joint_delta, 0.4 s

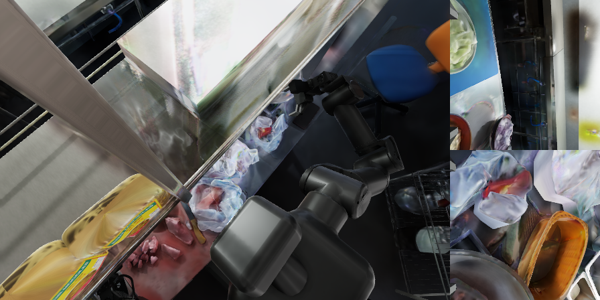R joints 34 -42 -47 -101 5 11 82, 290 -553 183, 43 35 -83, 79 -60 15, 107. L joints 18 14 21 -126 11 35 -28, 462 334 217, 93 -25 -28, -26 -97 -1, 107. Camera 149 18 1108, 21 -24 -95, -76 -65 0

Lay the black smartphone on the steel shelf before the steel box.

R510467503559515422509500
